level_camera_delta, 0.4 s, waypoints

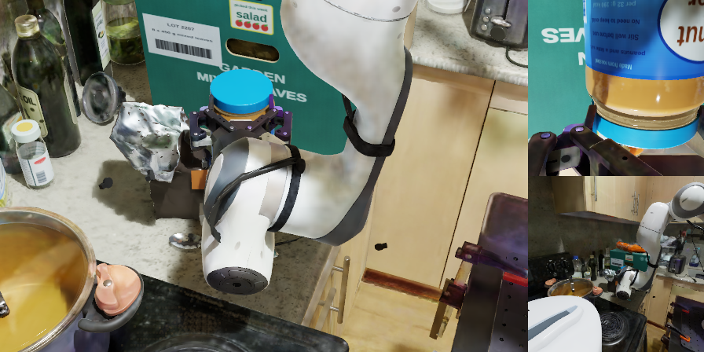R -34 569 811, -2 -2 100, -100 -1 -2, 86. Camera 740, 0 67 75, 100 0 0

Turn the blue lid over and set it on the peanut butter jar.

R500500500498500499502
